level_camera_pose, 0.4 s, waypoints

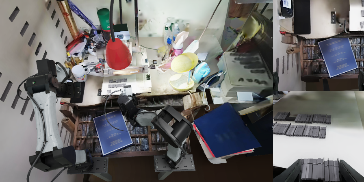R -82 836 523, -19 36 91, 98 2 19, 45. L -334 652 422, -3 89 46, 100 2 3, 98. Camera 850, -2 84 54, 100 2 0
R480709381481536591598502519045 L416663356497589546600502503098

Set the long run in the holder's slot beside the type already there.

R480688381485534593599502515041
